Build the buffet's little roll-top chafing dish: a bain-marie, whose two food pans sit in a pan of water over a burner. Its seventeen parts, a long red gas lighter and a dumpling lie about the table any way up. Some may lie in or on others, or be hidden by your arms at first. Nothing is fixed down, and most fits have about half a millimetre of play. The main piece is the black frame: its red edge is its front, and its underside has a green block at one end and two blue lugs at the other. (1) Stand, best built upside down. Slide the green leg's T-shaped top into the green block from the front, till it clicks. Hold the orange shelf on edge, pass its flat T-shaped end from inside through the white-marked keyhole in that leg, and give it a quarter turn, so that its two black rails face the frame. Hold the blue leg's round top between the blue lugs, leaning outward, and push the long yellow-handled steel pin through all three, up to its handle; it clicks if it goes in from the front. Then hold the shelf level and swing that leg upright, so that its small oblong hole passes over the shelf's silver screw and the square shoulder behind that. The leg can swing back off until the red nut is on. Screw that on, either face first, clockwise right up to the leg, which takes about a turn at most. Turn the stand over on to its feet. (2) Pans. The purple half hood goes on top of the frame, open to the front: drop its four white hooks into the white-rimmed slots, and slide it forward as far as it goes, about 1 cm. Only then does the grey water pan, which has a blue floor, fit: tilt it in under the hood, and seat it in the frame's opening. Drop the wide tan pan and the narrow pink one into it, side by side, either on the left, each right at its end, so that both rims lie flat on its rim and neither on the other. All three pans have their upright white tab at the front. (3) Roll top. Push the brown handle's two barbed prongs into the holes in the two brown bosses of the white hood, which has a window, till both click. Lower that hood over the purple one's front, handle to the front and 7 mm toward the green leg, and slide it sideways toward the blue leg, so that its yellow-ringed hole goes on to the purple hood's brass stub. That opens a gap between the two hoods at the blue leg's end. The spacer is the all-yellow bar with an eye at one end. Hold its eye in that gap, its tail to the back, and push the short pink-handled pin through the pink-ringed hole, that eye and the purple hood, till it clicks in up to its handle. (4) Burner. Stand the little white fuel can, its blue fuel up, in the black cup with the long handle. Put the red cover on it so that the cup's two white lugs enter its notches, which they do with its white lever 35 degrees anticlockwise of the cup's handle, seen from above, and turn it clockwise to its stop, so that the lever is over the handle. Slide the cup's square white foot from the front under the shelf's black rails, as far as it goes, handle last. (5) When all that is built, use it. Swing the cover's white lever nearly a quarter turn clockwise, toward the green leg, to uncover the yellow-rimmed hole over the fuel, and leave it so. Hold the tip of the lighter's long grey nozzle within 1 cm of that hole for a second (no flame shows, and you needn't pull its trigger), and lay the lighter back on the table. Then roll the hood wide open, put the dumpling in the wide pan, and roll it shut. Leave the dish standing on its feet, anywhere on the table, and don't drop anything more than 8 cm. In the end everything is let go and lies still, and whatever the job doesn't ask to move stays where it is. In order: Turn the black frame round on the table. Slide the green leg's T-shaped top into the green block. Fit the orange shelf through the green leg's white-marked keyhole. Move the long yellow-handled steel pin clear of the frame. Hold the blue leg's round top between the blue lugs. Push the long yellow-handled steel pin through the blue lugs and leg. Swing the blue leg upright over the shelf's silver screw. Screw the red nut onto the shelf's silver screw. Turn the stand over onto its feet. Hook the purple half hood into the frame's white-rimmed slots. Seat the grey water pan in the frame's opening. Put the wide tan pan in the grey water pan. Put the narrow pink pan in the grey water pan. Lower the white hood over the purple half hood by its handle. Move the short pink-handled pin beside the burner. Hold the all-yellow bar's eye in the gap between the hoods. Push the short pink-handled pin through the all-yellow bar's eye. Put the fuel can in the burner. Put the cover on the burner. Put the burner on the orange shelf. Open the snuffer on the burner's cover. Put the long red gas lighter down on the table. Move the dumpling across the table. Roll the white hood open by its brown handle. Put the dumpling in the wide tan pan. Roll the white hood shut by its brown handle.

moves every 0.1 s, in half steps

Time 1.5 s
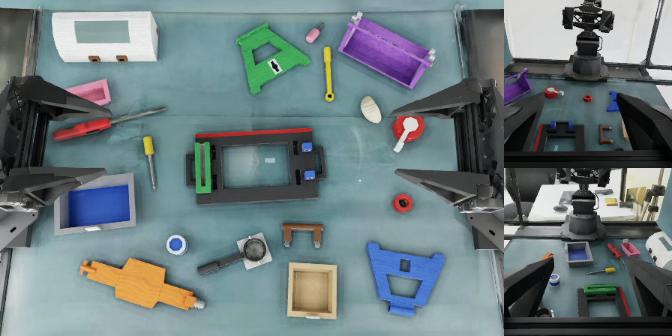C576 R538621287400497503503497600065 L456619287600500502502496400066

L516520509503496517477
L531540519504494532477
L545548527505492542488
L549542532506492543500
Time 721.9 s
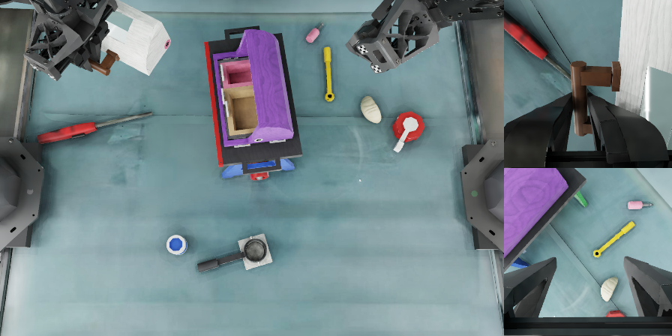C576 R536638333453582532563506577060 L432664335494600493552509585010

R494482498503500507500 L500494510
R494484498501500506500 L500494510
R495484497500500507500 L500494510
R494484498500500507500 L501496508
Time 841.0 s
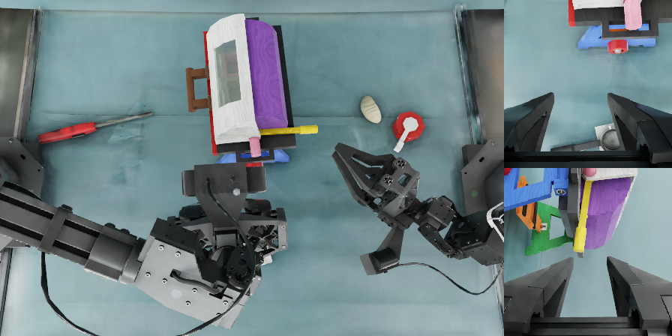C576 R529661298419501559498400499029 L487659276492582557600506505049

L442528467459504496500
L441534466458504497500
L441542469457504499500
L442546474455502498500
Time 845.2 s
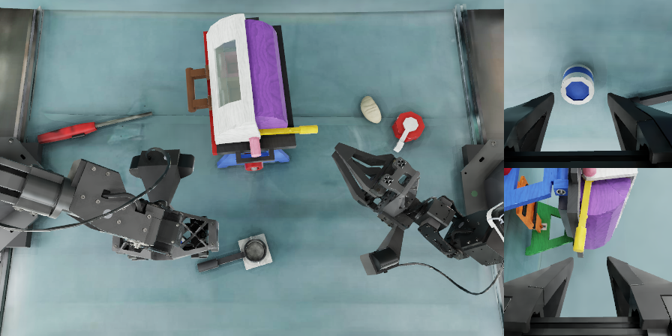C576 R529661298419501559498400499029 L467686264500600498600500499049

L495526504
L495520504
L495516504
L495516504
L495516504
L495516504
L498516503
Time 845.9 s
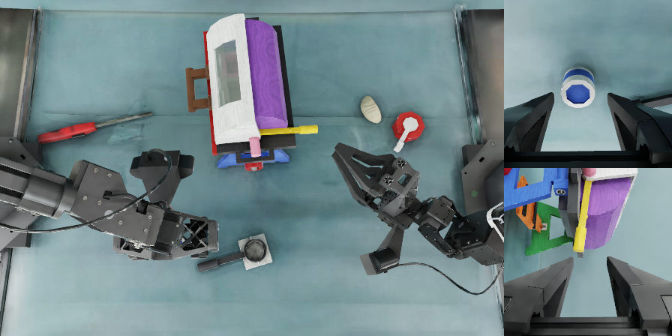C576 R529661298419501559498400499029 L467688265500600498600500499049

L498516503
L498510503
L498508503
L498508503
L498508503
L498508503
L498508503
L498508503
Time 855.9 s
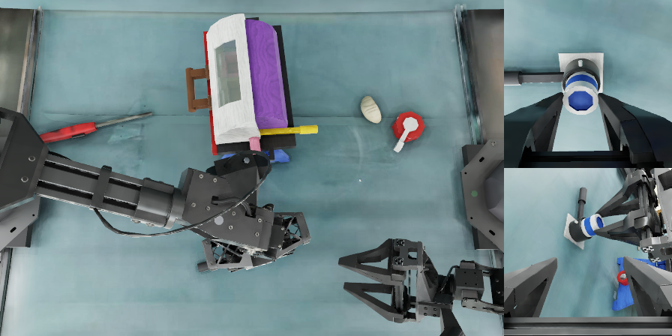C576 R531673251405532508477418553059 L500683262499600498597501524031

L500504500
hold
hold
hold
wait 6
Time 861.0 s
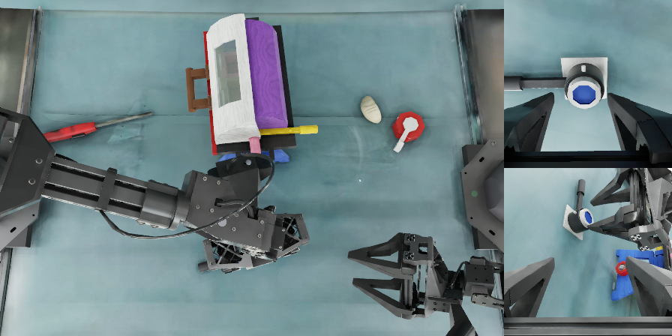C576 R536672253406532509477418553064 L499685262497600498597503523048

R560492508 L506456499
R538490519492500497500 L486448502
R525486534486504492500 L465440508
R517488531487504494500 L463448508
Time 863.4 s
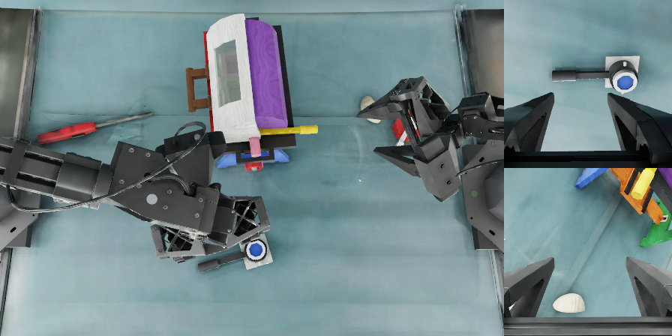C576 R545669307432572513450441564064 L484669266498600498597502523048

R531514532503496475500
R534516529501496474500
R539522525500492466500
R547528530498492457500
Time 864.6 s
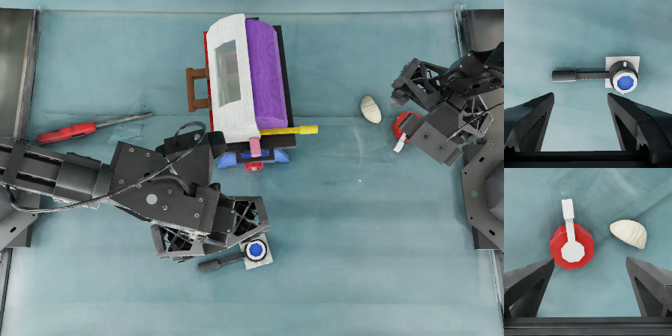C576 R567681317483599503419484556064 L484669266498600498597502523048

R509506504496494485500
R509506504495494487500
R510506502494494484500
R512508504494494484500
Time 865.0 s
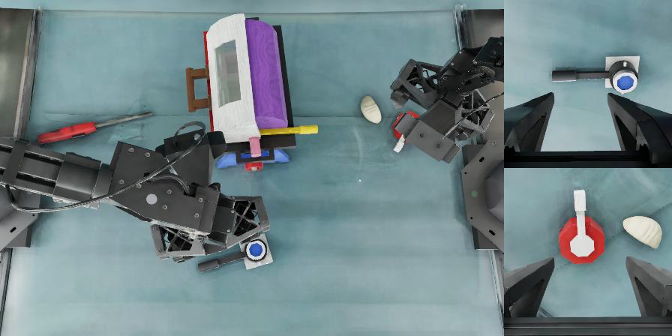C576 R570682318492600501416493554064 L484669266498600498597502523048

R511508505494494484500
R508504503496496488500
R503500502497498493500
hold
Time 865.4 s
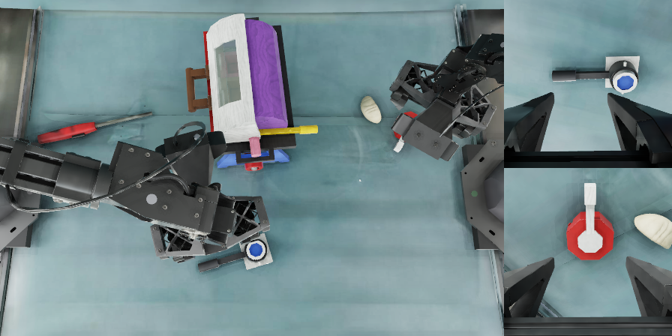C576 R572683318498600499415499553064 L484669266498600498597502523048

hold
hold
R496498499
hold
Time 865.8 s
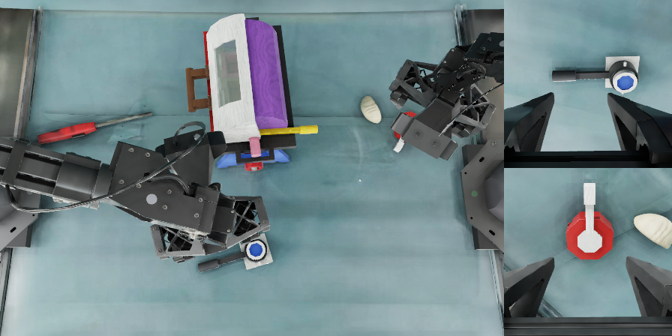C576 R572683318499600499415500553064 L484669266498600498597502523048

hold
hold
R498518499
R498534499
R502536497
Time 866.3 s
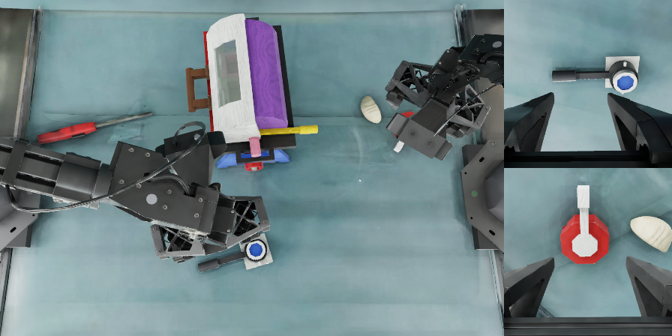C576 R571685319498600499415499553064 L484669266498600498597502523048

R505534493
R507532493
R507530493
R510524492
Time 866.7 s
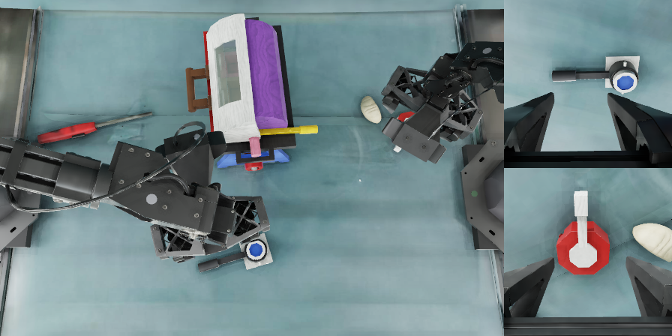C576 R570690319498600499415499553064 L484669266498600498597502523048

R509522491
R509522491
R509524491
R510522492
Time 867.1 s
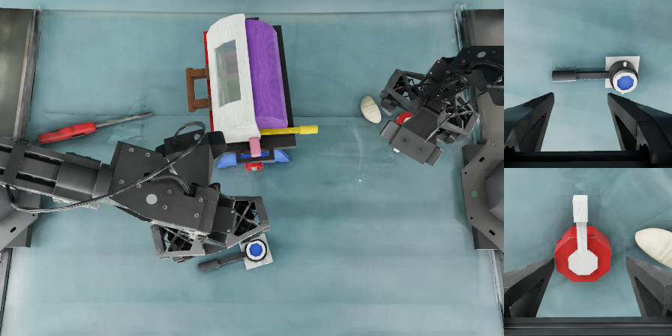C576 R570693319498600499415499553064 L484669266498600498597502523048

R509514494
R509510491
R509506491
R509506491
R510506492
R510506492
R510506492
R509506491
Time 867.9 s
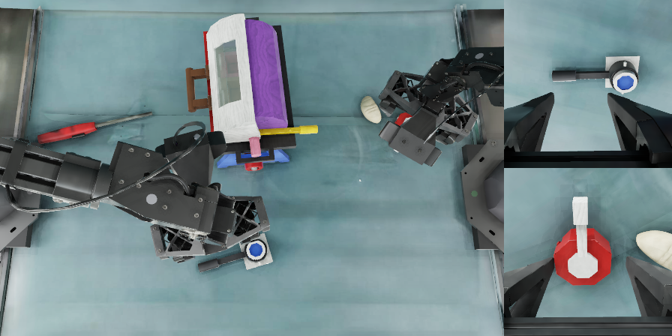C576 R571694319498600499415499553064 L484669266498600498597502523048

R509506491
R506504495
R506504495
R506504495
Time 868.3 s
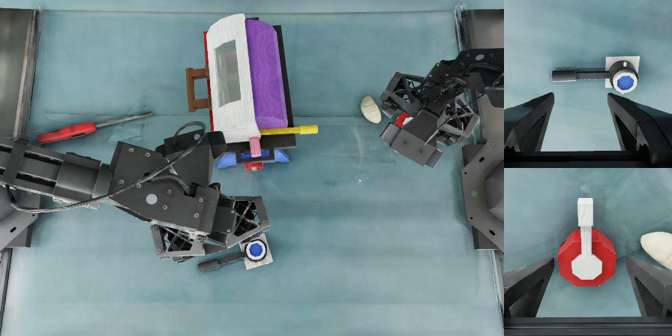C576 R571694318498600498415500553064 L484669266498600498597502523048

R504502498
R502502497
R502502497
R504502498
R504502498
R502502497
R504502498
R504502498
R504502498
R502502497
R506504495
R506504495500500497500
R502502497
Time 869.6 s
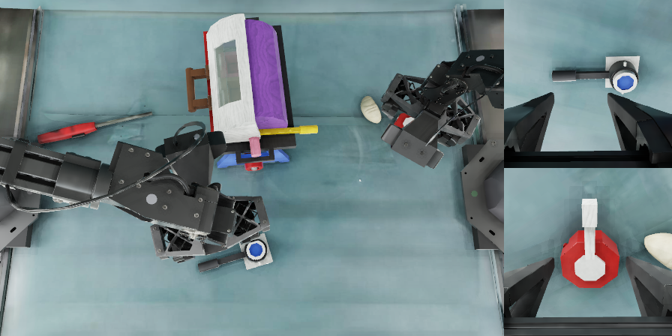C576 R572694318499600498415500553064 L484669266498600498597502523048

R497498500
R498498499
hold
R494498501
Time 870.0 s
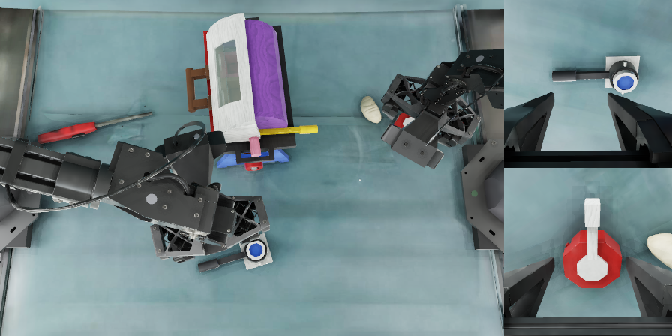C576 R572695318500600498415501553064 L484669266498600498597502523048

R494498501
R494498501
R494498501
R494498501
R496498502
R496496502
R494496501
R496498502
R496498502
R496498502
R496498502
R492494504502500504500
R489494505503500507500
R493496503502500504500
R500498500500500500500
hold
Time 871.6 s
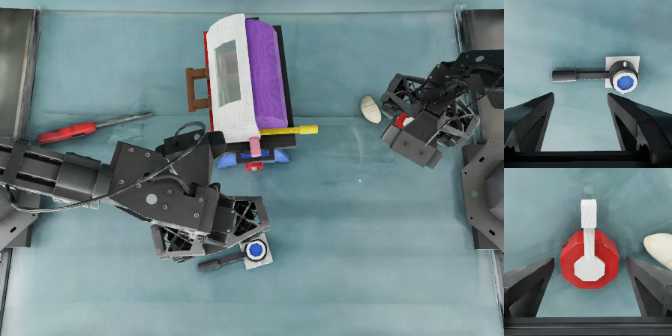C576 R572694318499600498415500553064 L484669266498600498597502523048

hold
hold
hold
R497498500500500500460
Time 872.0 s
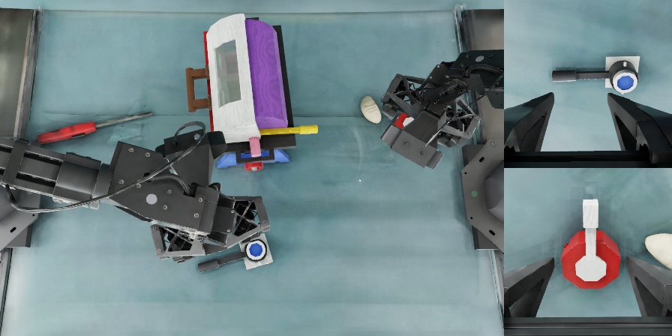C576 R572694318499600498415501553058 L484669266498600498597502523048

R497498500500500500460
R497498500502500501460
R497500500502500501460
R497500500502500501460
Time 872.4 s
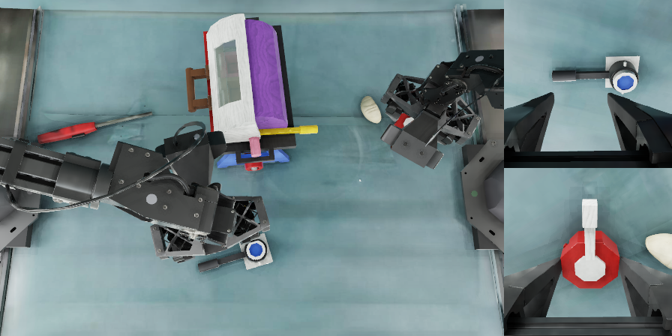C576 R572694318500600498415501553049 L484669266498600498597502523048

R500500500500500500460
R498500499
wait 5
R497476500 L499502487510510502511
R500456500 L497504476523520506511
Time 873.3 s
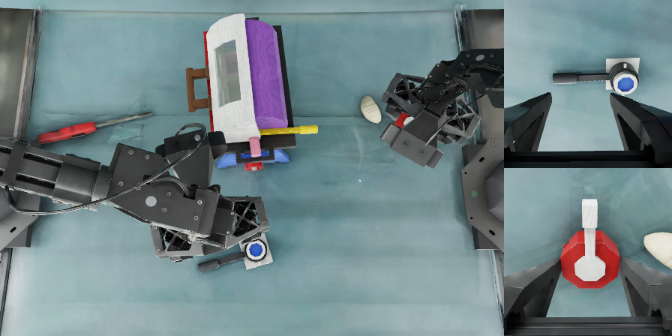C576 R572692318500600498415501553049 L484669265498600502598502520056

R482440487 L498506464527526507506
R465438473 L501510464527526507500
R461448468500500503490 L504508473523518506500
R456458465 L505508479524514504500
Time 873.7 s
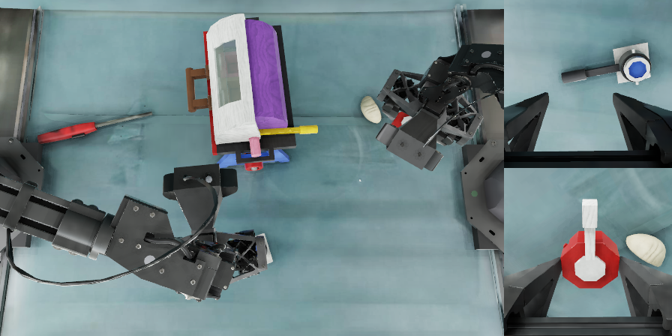C576 R566683314499600498416501554049 L483669259495598517600504506059

R449464462500502500490 L505506482524514504500
R440466453 L505508479525516503500
R438470449500500500490 L504508476525516503500
R438474449 L504508476526516501500
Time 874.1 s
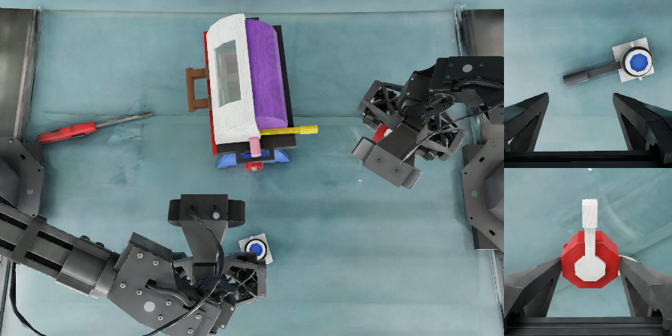C576 R556678306499600498417500556049 L483670256496595531600506496059

R438476452500502500490 L504506476526516501500
R437478451 L504506476526516501500
R435480450499502502490 L504506476527514500500
R435482450 L503506478527514500500
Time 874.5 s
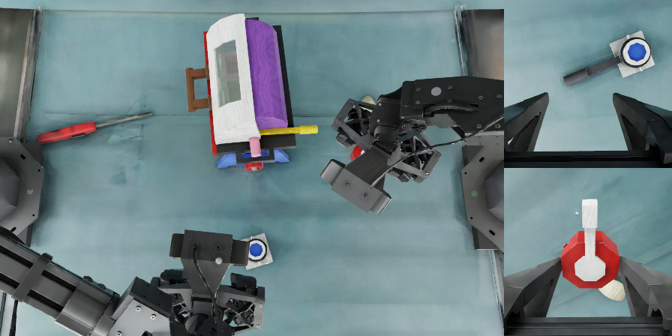C576 R545675297500600498418501557049 L483670251499589546599508487059

R433482449499502502490 L503504478527514500500
R433484449 L504504476528514498500
R433484449499502502490 L506504477529512496500
R432488447499502502490 L504504476529512496500
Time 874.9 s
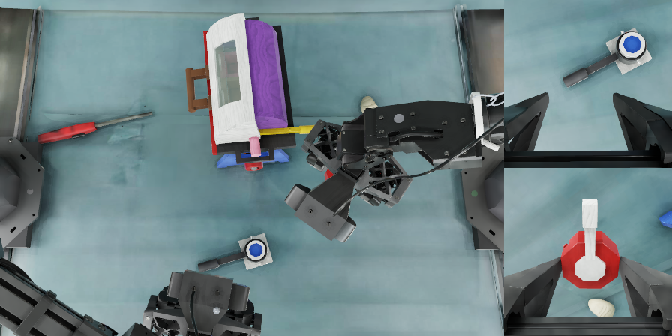C576 R533673288500600498419501558049 L483671247504580559597510480059

R432488447500504503490 L504504476528512495500
R432488447 L504504476528512495500
R432490447 L506502475529510493500
R431492449500502503490 L506502475530510492500
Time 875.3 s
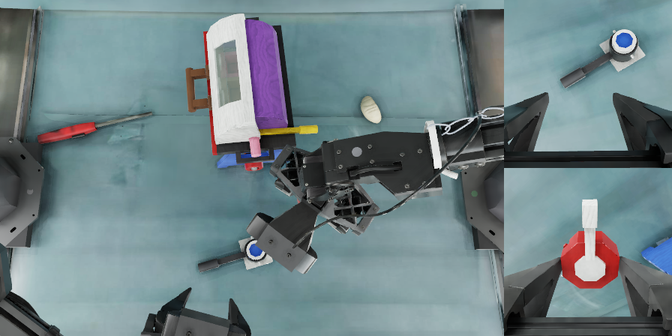C576 R523673279500600499420501560049 L483671243510571570596512475059

R432492447 L506502475530510492500
R432496447498502503490 L504502476529510491500
R432498447 L506502475530510489500
R432498447499502504490 L504502473528508488500
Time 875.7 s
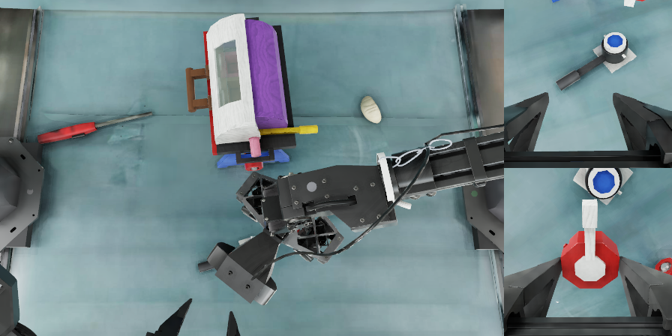C576 R510675269501600499421501561049 L483672238518556581595513470059

R436510453499504504490 L505504472529508486500
R445516457 L505502472529508486500
R455518466 L506500475526508487500
R468506480 L503500482517504490500
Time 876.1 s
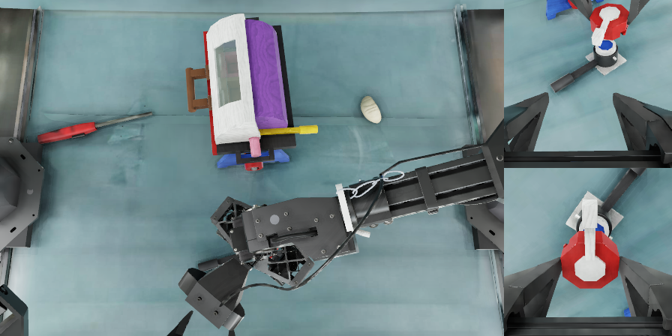C576 R503680263501600499422502562049 L483673234525542587594512467059

R481506492 L504500483516504487500
R488506496 L505500482519504487500
R491510499 L507500480519504487500
R497510500 L504500481516504487500
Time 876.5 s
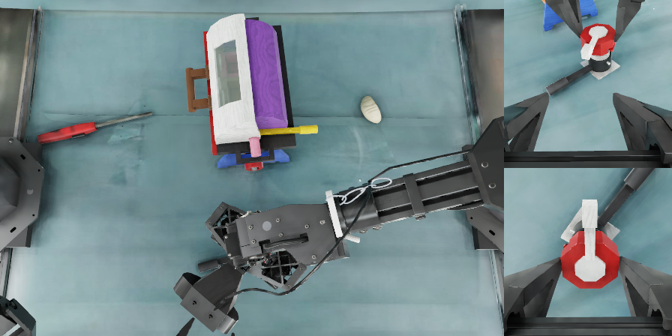C576 R500684261500600499422501562049 L484673231530531590594510466059

R500508500 L503500485512502489500
L506502487512502489500
R502494501 L510504490515500486500
R502490501 L510506490517500483500
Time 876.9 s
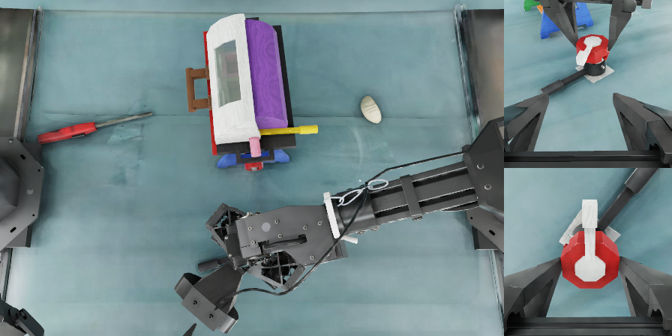C576 R500686261500600499422501562049 L484674229532522592594507466059

R502488501 L511504488517500483500
R502490501 L509502491512500486500
R502490501 L505500493506500492500
R500488500 L502496497
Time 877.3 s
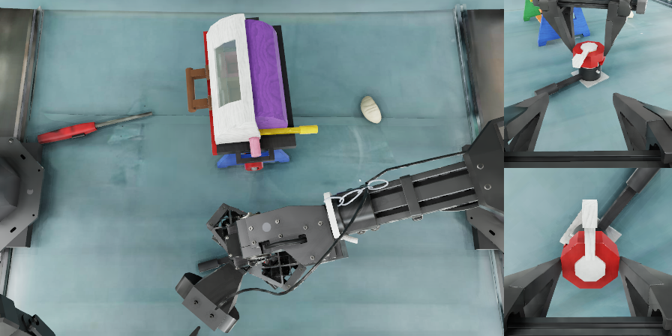C576 R500686261500600499422501562049 L485675228533514593594504466059

R500488500 L502496497
R500488500 L502496497
R500488500 L502496497
R500488500
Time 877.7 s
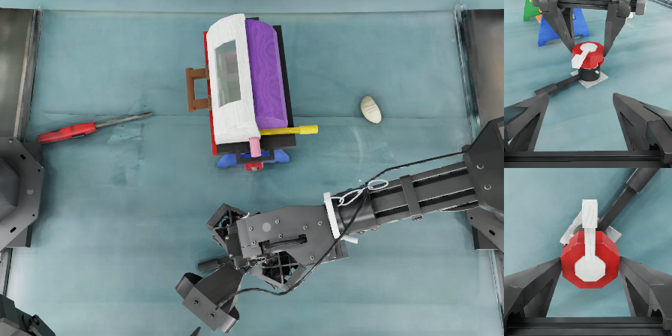C576 R501686261500600499422501562049 L486675228533514593594504466059

R500486500
R498486499
R498488499
R498490499
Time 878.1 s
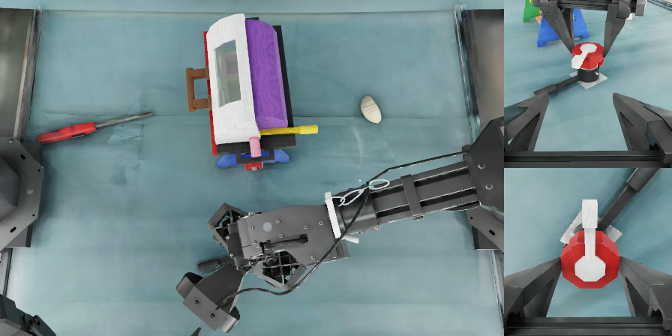C576 R501686261500600499422501562049 L486675228533514593594503466059

R498490499
R498490499
R498490499
R500496500
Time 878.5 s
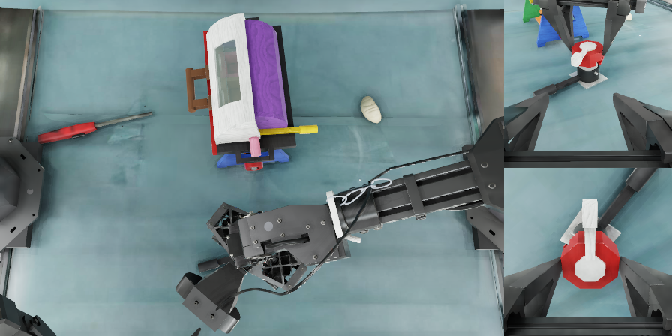C576 R500685261499600498422500562049 L486675228533514593594503466059

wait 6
R499502502
R502510501
R499514502
R499516502
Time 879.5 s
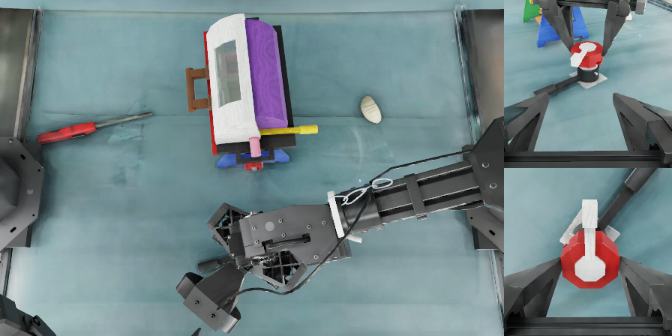C576 R500685261498600498422500562049 L486675228533514593594503466059

R500520500
R503524500
R503522502
R503518502
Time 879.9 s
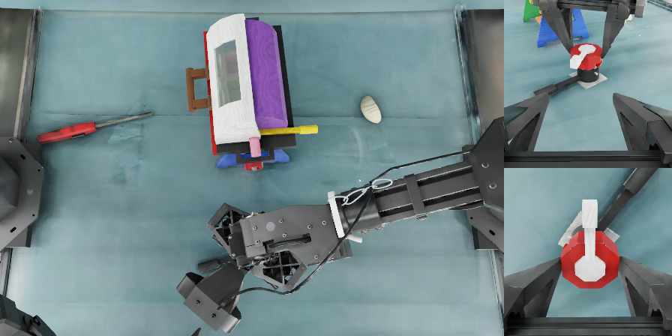C576 R500686261497600498422499562049 L486675228533514593594503466059

R503518502
R503518502
R503518502
R502516501
R502516501
R503518502
R503518502
R502514501
R503516500
R502514501
R502516501
R503516500
R503518502
R502516501
R503516500
R502516501
R502516501
R502516501
R504510501
R506504499
R503506500
R500508500
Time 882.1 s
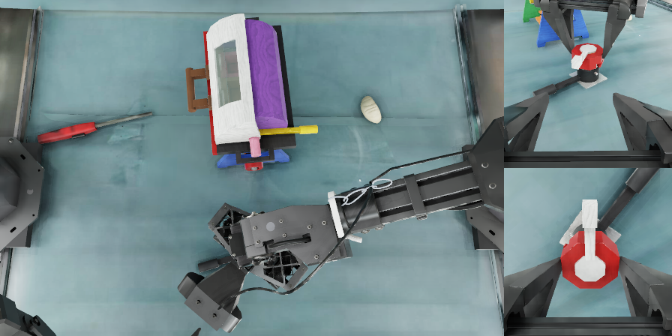C576 R500686261498600498422500562049 L486675228533514593594503466059

R500508500
R503508500
R501508498
R501510498
R500508500
R500508500
R500508500
R500508500
R500508500
R501508498
R500508500
R501508498
R501508498
R500508500
R501508498
R500508500
R500508500
R500502500498500496490
R498496499
R500500500
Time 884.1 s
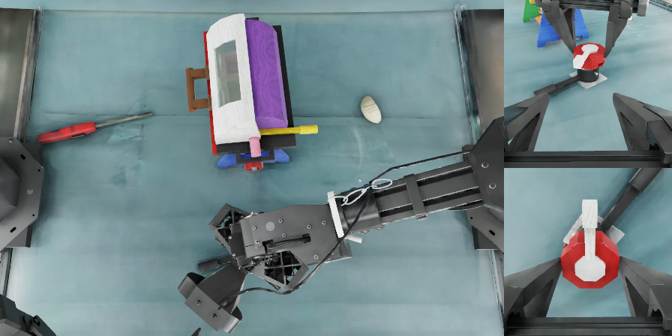C576 R501686261500600498422501562049 L486675228533514593594503466059

R498504503
R495508504
R494510501
R496512502
